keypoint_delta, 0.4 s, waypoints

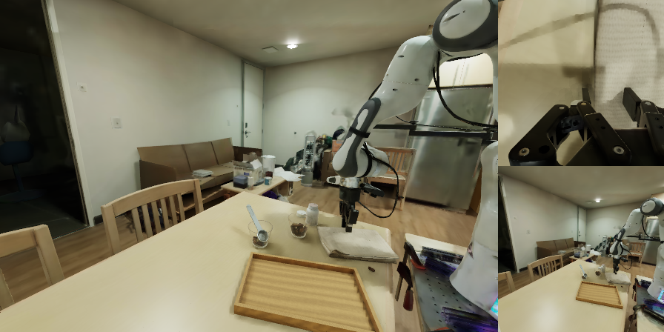R 401 419 710, -2 99 -13, -14 -13 -98, 43. Camera 437, 0 23 97, 100 -1 0

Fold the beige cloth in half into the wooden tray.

R501501504496497479503503523
